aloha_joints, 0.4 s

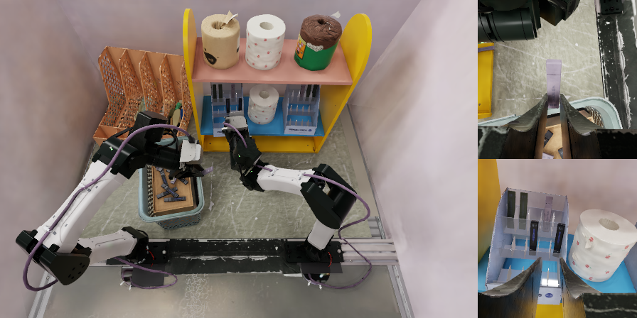R joints 50 99 54 57 46 -18, 395 -31 260, 98 7 16, 4 -99 16, 19. L joints -32 65 75 -57 48 47, 172 76 288, 1 -87 -50, -99 6 -12, 12. Camera -178 -8 951, 51 -3 -86, -1 -100 3
[-0.553, 1.141, 1.308, -0.998, 0.831, 0.824, 0.14, 0.877, 1.722, 0.949, 0.989, 0.796, -0.319, 0.22]

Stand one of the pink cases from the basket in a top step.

[-0.521, 1.262, 1.223, -0.602, 1.219, 0.564, 0.00, 0.851, 1.428, 0.673, 1.010, 0.390, -0.149, 0.51]
